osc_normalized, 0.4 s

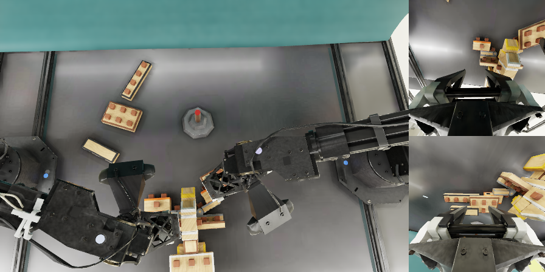R -35 -88 88, 0 -4 -100, -47 88 -3, 60. L -140 111 131, 3 7 -100, 13 -99 -6, 54. Camera -120 -7 704, 29 -2 -96, -3 -100 1

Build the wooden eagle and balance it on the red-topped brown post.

[-0.017, -0.008, 0.215, 0.007, 0.001, -0.001, -1.00, 0.572, 0.300, -0.133, 0.076, -0.141, 0.630, -0.66]
